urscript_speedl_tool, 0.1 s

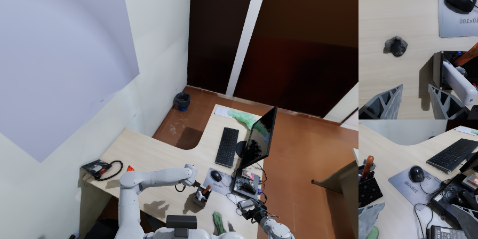R 416 1080 302, -28 56 78, 94 -1 34, 82. L 73 1087 417, 8 98 19, 89 2 -46, 31. Camera 1298, 0 73 68, 100 0 0

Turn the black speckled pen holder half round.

speedl(in_tool([0.000, 0.000, 0.000, 0.00, 0.00, 0.00]), a=5) # right
rq_move(1) # right
speedl(in_tool([0.007, 0.182, 0.015, -0.13, -0.29, 0.03]), a=5) # left
rq_move(163) # left
